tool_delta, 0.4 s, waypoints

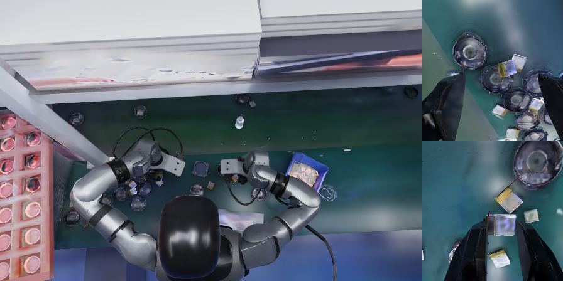R 97 947 228, -20 98 -5, 4 5 100, 24. L -164 908 246, 9 99 -5, -34 -1 -94, 65. Camera 1000, 0 93 36, 100 0 0

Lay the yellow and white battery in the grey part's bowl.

R550521505500505497493 L471518486500504504501
